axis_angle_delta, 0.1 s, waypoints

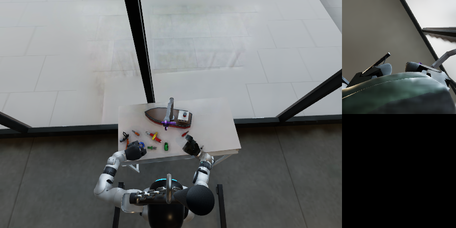R 280 -144 187, 7 -5 100, 81 59 -2, 23, tips -29 70 131, -24 95 129, -57 44 58. L 280 180 64, 48 -2 -88, -8 -100 -2, 38, tips 25 55 122, 25 98 127, 50 34 46. Camera 26 -8 1100, 42 -2 -91, -2 -100 1

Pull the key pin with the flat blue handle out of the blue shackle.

right position: 0.0 0.1 0.3; rotation: 0.96 -0.25 0.11 2.0; gripper: 2.9; thumb: 0.0 0.1 0.0; index: 0.1 -0.2 -0.1
left position: 0.1 0.9 -1.4; rotation: 0.75 0.03 -0.66 3.9; gripper: 3.4; thumb: 0.0 0.0 0.0; index: 0.0 0.0 0.0
